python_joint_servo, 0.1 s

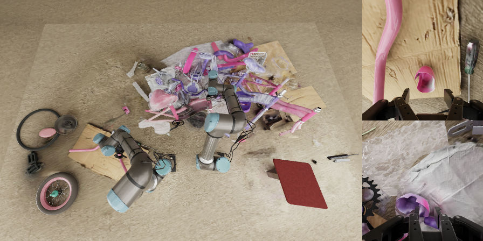R joints 82 -55 85 -117 -107 6, 672 -263 63, -9 -27 -96, 21 93 -29, 32. L joints 138 -83 119 -93 -90 179, 104 546 84, -36 -41 -84, 76 -66 -1, 69. Camera 94 113 1248, 25 -3 -97, -3 -100 2
right.servo_j([1.430, -0.954, 1.477, -2.036, -1.859, 0.103])
right.gripper.move(0.032)
left.servo_j([2.411, -1.449, 2.085, -1.630, -1.571, 3.129])
left.gripper.move(0.069)

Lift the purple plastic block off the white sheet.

right.servo_j([1.429, -0.946, 1.483, -2.047, -1.860, 0.100])
